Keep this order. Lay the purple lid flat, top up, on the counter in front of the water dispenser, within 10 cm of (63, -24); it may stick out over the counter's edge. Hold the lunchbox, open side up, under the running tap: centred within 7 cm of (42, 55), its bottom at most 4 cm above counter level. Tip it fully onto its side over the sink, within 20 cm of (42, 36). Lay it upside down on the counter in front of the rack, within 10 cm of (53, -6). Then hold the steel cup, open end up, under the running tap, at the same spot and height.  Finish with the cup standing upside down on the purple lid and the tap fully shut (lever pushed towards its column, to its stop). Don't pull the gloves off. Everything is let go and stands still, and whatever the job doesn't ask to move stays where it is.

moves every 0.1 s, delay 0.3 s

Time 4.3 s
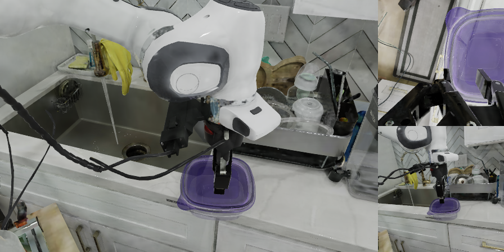C537 R515615350499600499508501600039e407512315

R501518494
R501515494501500498500
R502513495
R502512495
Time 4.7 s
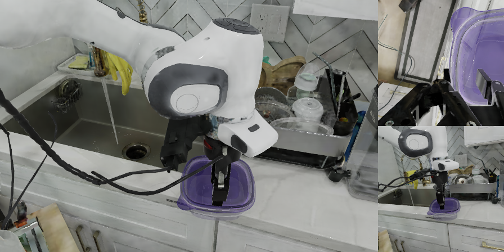C537 R515622349498600499509501600039e409512316

R502512496
R502513496
R502512497
R502509497
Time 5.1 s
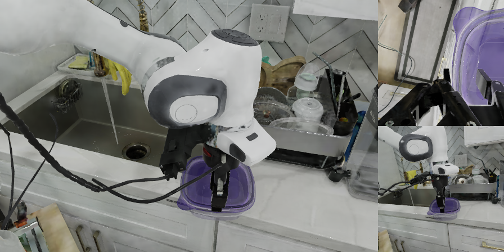C537 R514625348498600499510501600039e410512316

R502506497
R502503497
R502502497
R502502497
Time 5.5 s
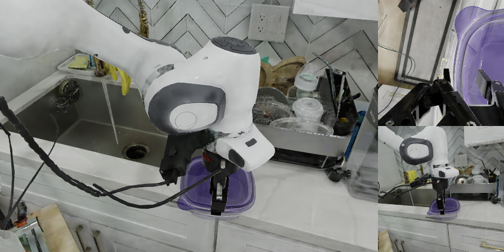C537 R514628348498600499510501600039e411512316

R500501498
hold
hold
hold
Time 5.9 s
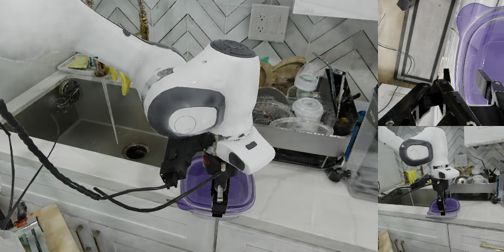C537 R515628347500600500510500599039e411512316

R499498501
R499498501
R499498501
hold
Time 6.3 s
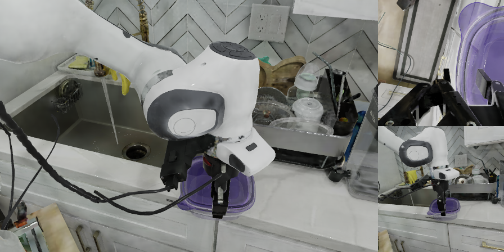C537 R515629347500600500509500600039e411512316

hold
hold
hold
hold
hold
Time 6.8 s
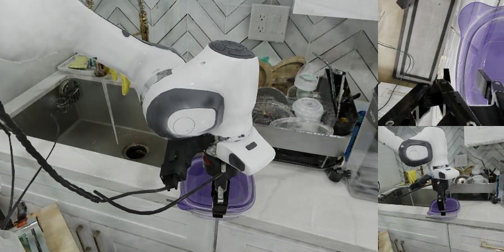C537 R515628347500600500509500600039e411512316

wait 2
R500500499500501500460
R500500499500501500460
R500500499500501500463
R500500500500501500473
R500500500500501500482
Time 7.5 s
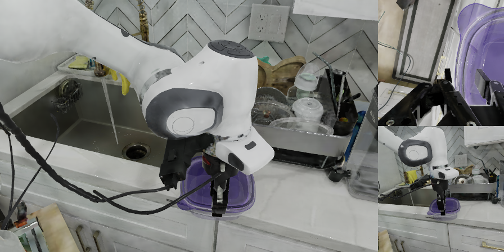C537 R515628347500600500509500600032e411512316

R500500500500501500487
R500500500500501500488
R500500500500501500488
hold
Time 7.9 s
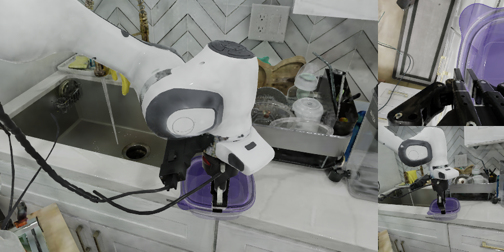C537 R515628347500600500509500600012e411512316

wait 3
R508490498
R515480496500502500490
R529479492500504500490
R540481489499505501490
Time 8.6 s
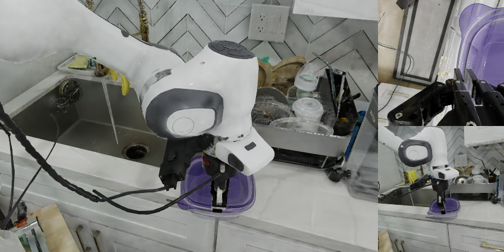C537 R515628347500600500510500600012e411512316

R540488488499505502490
R546497488498506504490
R550503488498506504490
R554506488498506504490
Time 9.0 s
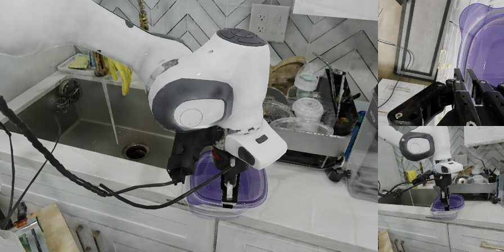C537 R521622345503600501513498599012e412512316

R544507491498505504490
R545507492499505505490
R546507492499506504490
R552506490499506504490
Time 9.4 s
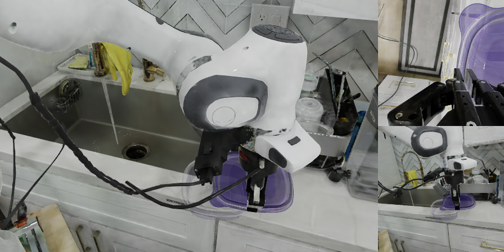C537 R535621341503600500520500598012e422513319

R542506492499505504490
R543512492500504504490
R544517492500504504490
R547520490500504504490
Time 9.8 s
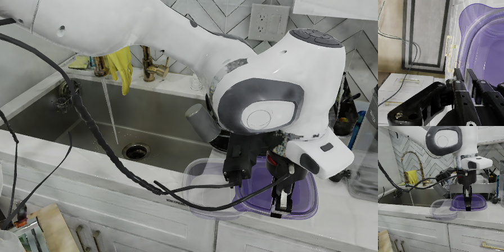C537 R544622339503600499524500597012e431515322

R547527489500502504490
R544530490500501503490
R539531492500499503490
R534528494501498503490
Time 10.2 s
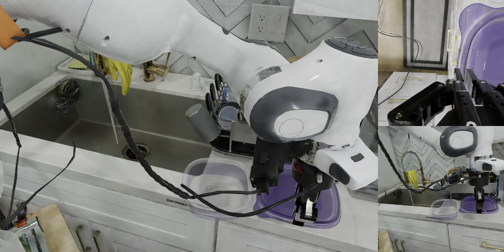C537 R557625335502600498530501595012e442519325

R529525496501498502490
R524522497501498501490
R520519498501497501490
R518517499501497501490
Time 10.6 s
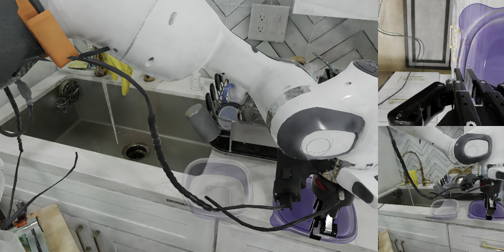C537 R564632333500600497532502595012e451524326

R517516499502497500490
R517515499502497500490
R516516499502497500490
R516516499501497500490
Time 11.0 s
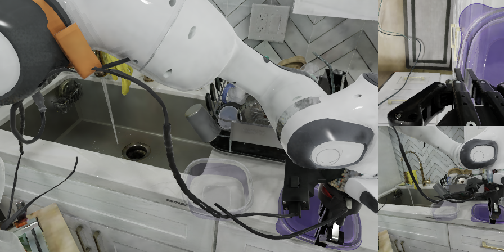C537 R566636332499600497532503595012e455526327

R514514500501497500490
R513511500501497500490
R511509500502497500490
R510507500502497500490
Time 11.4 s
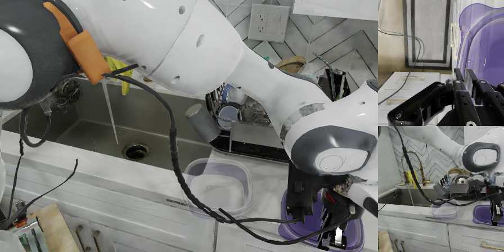C537 R568638332499600497532503595012e457527328

R510507501502497500490
R510507501502497500490
R509507501
R506505501
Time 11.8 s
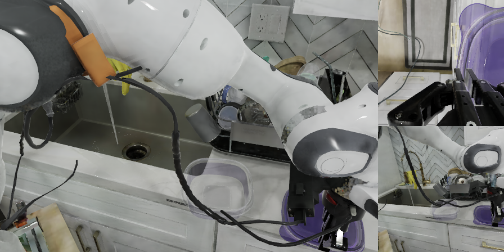C537 R569639332499600497532503595012e458528328

R504503501
R501500502
R499499502
R498499501
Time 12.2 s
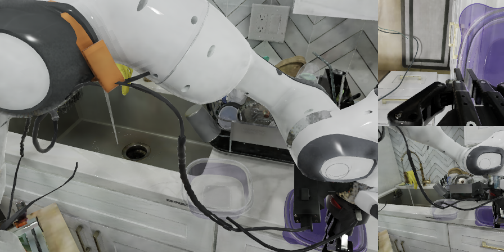C537 R571641332499600498530502596012e460530328

R498499500
R498499500
R498499500
R498499500
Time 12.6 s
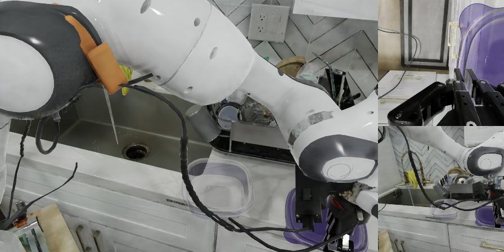C537 R572641332499600499529501596012e461530328

R498499500
R498499500
R498499500
R498499500
R498499500
R498499500
R498499500
R498499500
R498499500
R498499500
R498499500499500500520
R498499500499500500520
R498499500499500500519
R498500499499501500511
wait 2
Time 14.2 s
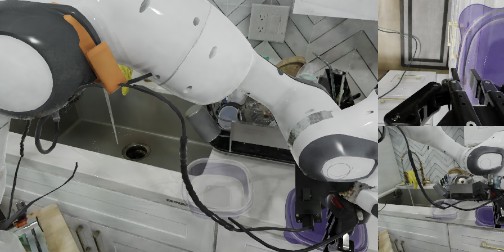C537 R572641332499600499529501596024e460530328

hold
hold
hold
hold
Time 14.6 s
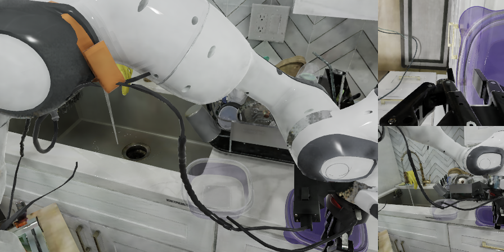C537 R571641332499600499530501595031e460530328

hold
hold
R497485499507498498509
R492470500515497497509
